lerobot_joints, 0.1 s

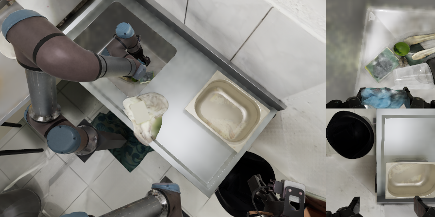R joints 46 -126 111 -94 -71 -40, 373 -345 1300, 45 1 -89, 0 100 1, 88. L joints 92 -54 117 -156 -101 -7, 543 389 798, 6 -18 -98, -15 97 -19, 63. Camera 264 -24 1893, 13 12 -98, 66 -75 0
{"right_j1.pos": 45.9, "right_j2.pos": -126.0, "right_j3.pos": 110.6, "right_j4.pos": -93.7, "right_j5.pos": -71.0, "right_j6.pos": -40.4, "right_grip.pos": 100, "left_j1.pos": 91.5, "left_j2.pos": -53.9, "left_j3.pos": 116.6, "left_j4.pos": -155.6, "left_j5.pos": -100.7, "left_j6.pos": -7.3, "left_grip.pos": 72}

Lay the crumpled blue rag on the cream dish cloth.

{"right_j1.pos": 45.9, "right_j2.pos": -126.0, "right_j3.pos": 110.6, "right_j4.pos": -93.7, "right_j5.pos": -71.0, "right_j6.pos": -40.4, "right_grip.pos": 100, "left_j1.pos": 78.4, "left_j2.pos": -72.6, "left_j3.pos": 128.6, "left_j4.pos": -149.3, "left_j5.pos": -89.1, "left_j6.pos": -41.3, "left_grip.pos": 26}
